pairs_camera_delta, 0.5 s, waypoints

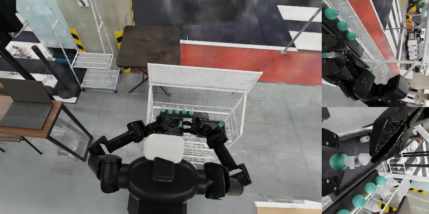R 152 149 1340, -71 -6 70, 49 -75 44, 37. L 136 109 1256, 84 -17 52, 44 77 -47, 6. Camera 1335, 2 -50 -87

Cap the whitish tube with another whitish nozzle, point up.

R: position x=-1 y=+1 z=+0 grip=-37 | L: position x=+5 y=+0 z=+5 rotation rx=-1.4 ry=-1.6 rz=+0.9 grip=-6
